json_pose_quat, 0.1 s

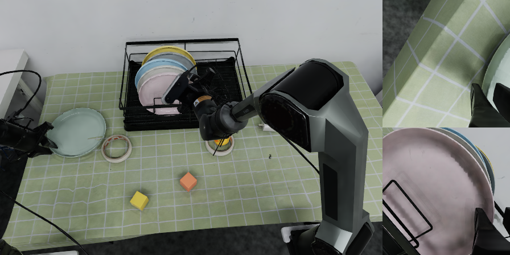R 458 -70 174, 93 20 -30, 35 -63 69, 22. L 354 365 22, 19 -27 -94, 56 -76 33, 18. Camera -30 -23 702, 52 -6 -85, -10 -99 1
{"right": {"position": [0.458, -0.070, 0.174], "rotation": [0.176, 0.701, 0.395, 0.566], "gripper": 0.022}, "left": {"position": [0.354, 0.365, 0.022], "rotation": [0.161, 0.937, 0.308, 0.048], "gripper": 0.018}}

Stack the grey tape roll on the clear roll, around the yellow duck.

{"right": {"position": [0.430, -0.074, 0.179], "rotation": [0.161, 0.709, 0.395, 0.562]}, "left": {"position": [0.347, 0.370, 0.054], "rotation": [0.155, 0.940, 0.298, 0.058]}}
